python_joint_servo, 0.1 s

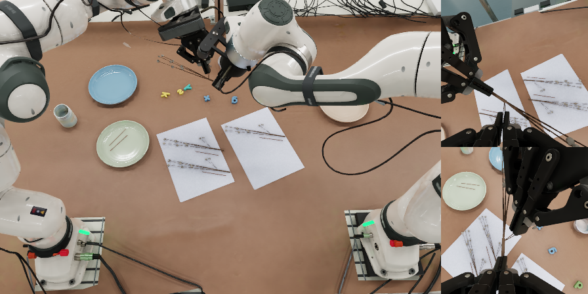R joints 46 -1 10 -117 -2 140 -1, 367 14 359, 23 33 -91, 84 -54 2, 3. L joints -11 24 -31 -83 -22 94 147, 416 48 359, -50 -31 -81, -2 94 -34, 6. Camera -238 22 1154, 44 -1 -90, -3 -100 -1
right.servo_j([0.803, -0.010, 0.175, -2.034, -0.034, 2.440, -0.012])
right.gripper.move(0.003)
left.servo_j([-0.190, 0.420, -0.535, -1.449, -0.379, 1.645, 2.565])
left.gripper.move(0.006)

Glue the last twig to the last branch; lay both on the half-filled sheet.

right.servo_j([0.799, -0.014, 0.168, -2.060, -0.014, 2.450, -0.013])
right.gripper.move(0.000)
left.servo_j([-0.189, 0.417, -0.535, -1.453, -0.378, 1.645, 2.565])
left.gripper.move(0.000)
